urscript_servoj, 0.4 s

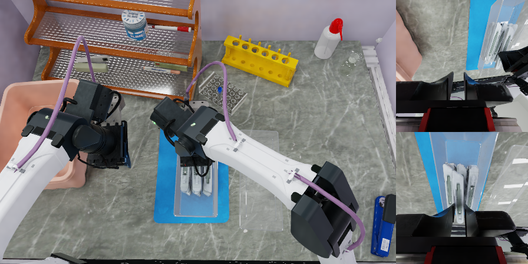R joints 51 121 105 -62 13 45, 283 27 94, 30 3 -95, 6 -100 -1, 22. L joints -18 83 72 -62 4 -19, 255 200 150, 26 -16 -95, 0 -99 17, 27. Camera 14 -5 845, 42 3 -91, 2 -100 -3
servoj([0.8878, 2.1149, 1.8376, -1.0835, 0.2223, 0.7936]) # right
rq_move(191) # right
servoj([-0.3115, 1.4512, 1.2517, -1.0810, 0.0677, -0.3302]) # left
rq_move(176) # left

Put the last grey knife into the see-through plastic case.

servoj([0.8926, 2.1314, 1.8248, -1.0536, 0.2690, 0.8623]) # right
rq_move(255) # right
rq_move(175) # left
